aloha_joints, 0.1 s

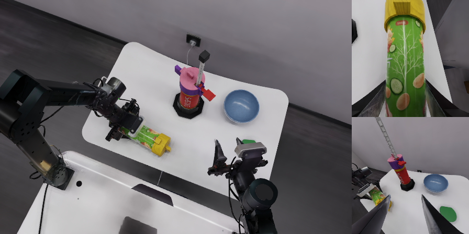R joints 25 38 12 11 -9 11, 257 -162 219, 79 54 -30, 48 -84 -25, 65. L joints -13 103 43 -24 30 86, 236 157 32, -10 -52 -85, -98 18 0, 68. Camera 75 -68 912, 28 10 -95, 34 -94 0
[-0.221, 1.802, 0.746, -0.423, 0.530, 1.506, 0.78, 0.445, 0.665, 0.204, 0.186, -0.162, 0.186, 0.74]

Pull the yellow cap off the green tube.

[-0.221, 1.802, 0.746, -0.423, 0.530, 1.506, 0.31, 0.529, 0.799, 0.228, 0.330, -0.191, 0.187, 0.74]
